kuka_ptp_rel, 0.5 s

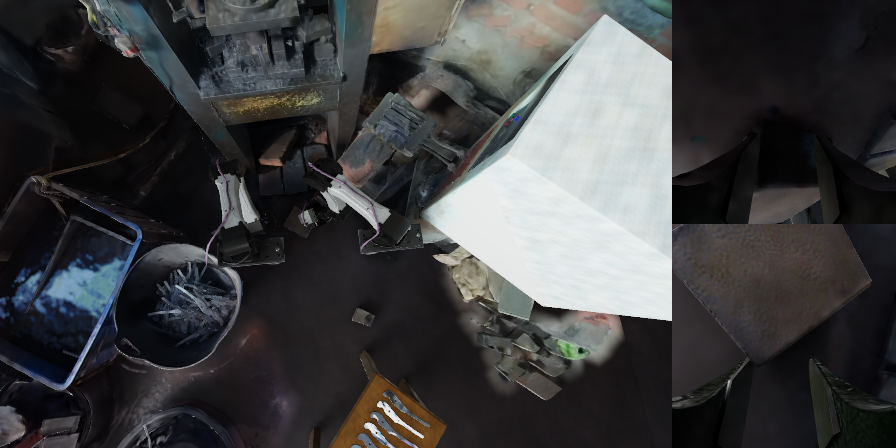R joints 44 185 61 64 -30 -60, 179 23 90, -2 66 -75, 93 29 23, 46. L joints 12 197 55 68 8 -79, 179 207 55, 28 -8 -96, 96 1 28, 44. Camera -92 -2 1323, 18 -6 -98, -10 -99 4

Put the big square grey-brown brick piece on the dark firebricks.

R: PTP_REL {A1 0.90, A2 -0.07, A3 1.92, A4 -1.58, A5 0.58, A6 1.11}
R: GRIP(44.8)
L: PTP_REL {A1 -8.97, A2 1.14, A3 3.26, A4 -1.09, A5 -1.78, A6 -8.04}
L: GRIP(45.2)
